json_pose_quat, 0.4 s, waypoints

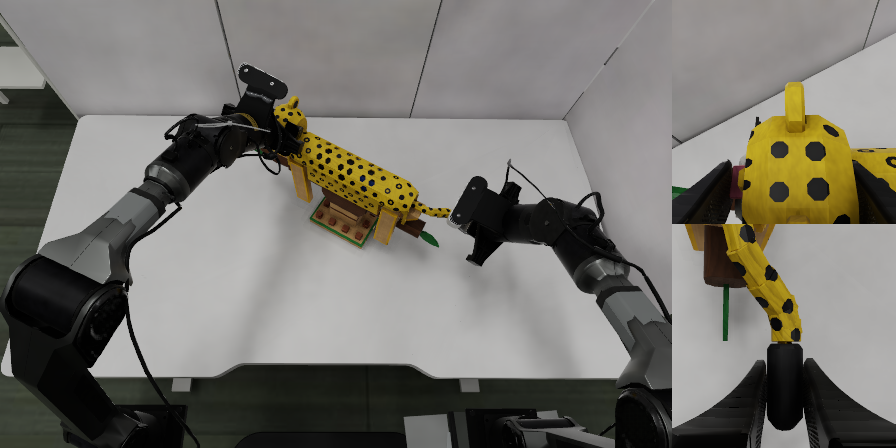R 342 -239 168, 42 26 -87, 84 -48 26, 19. L 496 93 231, 67 -32 -67, -48 -88 -6, 61. Camera 4 -2 856, 43 -1 -90, 2 -100 2
{"right": {"position": [0.342, -0.239, 0.168], "rotation": [0.001, -0.821, -0.511, -0.254], "gripper": 0.019}, "left": {"position": [0.496, 0.093, 0.231], "rotation": [0.073, 0.883, -0.238, 0.398], "gripper": 0.061}}

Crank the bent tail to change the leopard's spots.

{"right": {"position": [0.341, -0.241, 0.210], "rotation": [-0.004, -0.822, -0.510, -0.252], "gripper": 0.013}, "left": {"position": [0.496, 0.094, 0.231], "rotation": [0.075, 0.885, -0.239, 0.393], "gripper": 0.021}}
